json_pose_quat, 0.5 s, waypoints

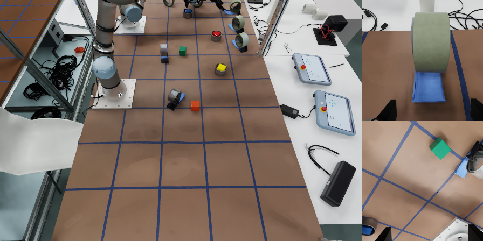R 496 69 332, -29 30 -91, -80 -59 6, 88. L 804 542 54, 75 1 -66, 1 -100 0, 88. Camera 430 -1154 989, -1 50 -86, 100 0 -1
{"right": {"position": [0.496, 0.069, 0.332], "rotation": [0.068, -0.868, 0.447, 0.204], "gripper": 0.088}, "left": {"position": [0.804, 0.542, 0.054], "rotation": [0.003, -0.911, -0.003, -0.412], "gripper": 0.088}}

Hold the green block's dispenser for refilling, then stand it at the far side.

{"right": {"position": [0.425, 0.083, 0.211], "rotation": [-0.133, -0.817, 0.546, 0.127]}, "left": {"rotation": [0.005, -0.912, -0.002, -0.409]}}
